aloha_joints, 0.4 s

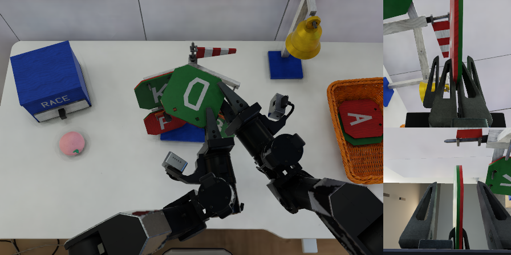R joints 37 113 -45 -76 -1 97, 395 -38 321, 80 58 15, 6 17 -98, 45. L joints -63 125 -70 -69 72 -67, 346 -13 321, 99 14 8, -5 -17 98, 6. Camera 39 25 1035, 36 0 -93, -1 -100 0
[-1.105, 2.173, -1.229, -1.197, 1.250, -1.174, 0.06, 0.642, 1.969, -0.790, -1.325, -0.012, 1.689, 0.47]

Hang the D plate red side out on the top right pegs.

[-1.105, 2.173, -1.230, -1.198, 1.250, -1.175, 0.00, 0.645, 1.984, -0.821, -1.305, -0.011, 1.691, 0.47]
